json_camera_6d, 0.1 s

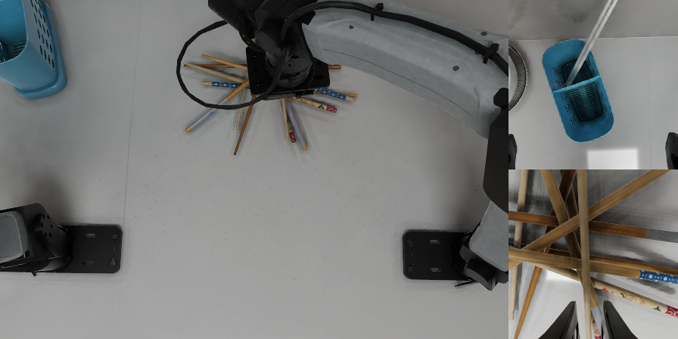R 44 -121 684, 1 12 99, 99 -11 0, 18. L -338 -207 463, 3 -28 96, 100 4 -2, 98. Camera 712, -1 -18 -98
{"right": {"position": [0.044, -0.121, 0.684], "rotation": [-0.108, -0.987, 0.122, 0.994, -0.109, 0.002], "gripper": 0.018}, "left": {"position": [-0.338, -0.207, 0.463], "rotation": [0.028, -0.959, -0.283, 0.999, 0.036, -0.023], "gripper": 0.098}}

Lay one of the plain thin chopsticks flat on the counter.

{"right": {"position": [0.041, -0.125, 0.693], "rotation": [-0.103, -0.989, 0.110, 0.995, -0.103, 0.012], "gripper": 0.018}, "left": {"position": [-0.338, -0.207, 0.463], "rotation": [0.028, -0.959, -0.283, 0.999, 0.036, -0.023], "gripper": 0.098}}
